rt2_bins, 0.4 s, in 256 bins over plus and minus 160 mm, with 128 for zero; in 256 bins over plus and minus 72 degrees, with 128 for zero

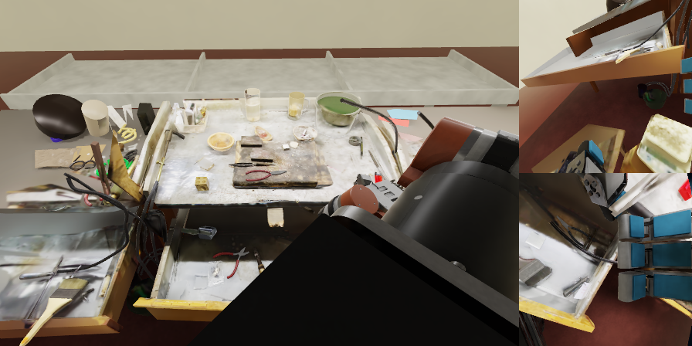R 214 -652 -4, 9 7 -99, 77 63 12, 0, tips -99 -74 129, -78 -79 107, -51 -90 95, -27 -105 91. L 446 435 -153, 88 27 -39, 27 -96 -7, 144, tips -104 36 147, -157 205 127, -127 221 126, -94 234 127. Base. Head -44 45. Camera 110 -45 661, 51 -50 -70, -70 -71 -1

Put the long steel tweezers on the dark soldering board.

0 128 128 137 128 128 128 255 128 128 128 128 128 128 128 128 128 128 128 128 128 128 131 128 128 128 1 128 128 128 128 128 128 128 128 128 128 128 128 128 128 128 128 128
